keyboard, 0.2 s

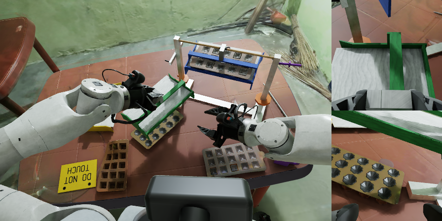R 39 700 416, -71 44 55, 49 -25 83, 55. L -119 610 485, 55 64 54, 70 1 -72, 33. Camera 851, -12 82 56, 99 14 0

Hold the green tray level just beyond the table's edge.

R> a48 r30 w6 i3 e4 j12 L> x33
